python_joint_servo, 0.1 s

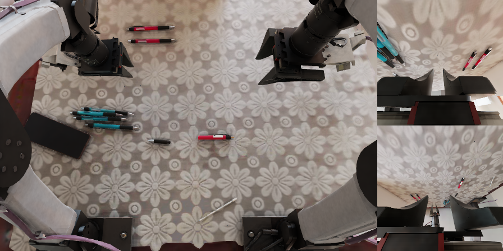R joints 1 108 94 -78 -7 91, 350 -171 136, -2 12 -99, -100 0 2, 60. L joints -4 114 83 -52 6 -92, 395 154 50, 11 -11 -99, 99 -3 12, 25. Camera 85 -1 609, 28 -1 -96, -1 -100 0
right.servo_j([0.012, 1.882, 1.648, -1.355, -0.116, 1.583])
right.gripper.move(0.060)
left.servo_j([-0.064, 1.989, 1.450, -0.909, 0.100, -1.599])
left.gripper.move(0.025)

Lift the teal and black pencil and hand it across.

left.servo_j([0.014, 1.806, 1.253, -0.951, 0.140, -1.488])
